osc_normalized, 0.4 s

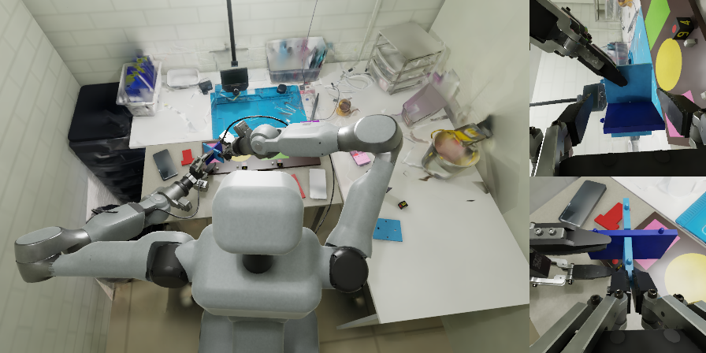R 481 180 134, 27 58 -77, 84 -53 -11, 7. L 470 206 131, 84 -53 -9, -12 -2 -99, 69. Camera -187 -14 1140, 50 1 -87, 4 -100 1

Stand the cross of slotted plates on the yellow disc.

[0.109, -0.086, -0.038, 0.009, -0.030, 0.153, 1.00, -0.260, 0.161, 0.040, 0.000, 0.000, 0.000, -0.38]
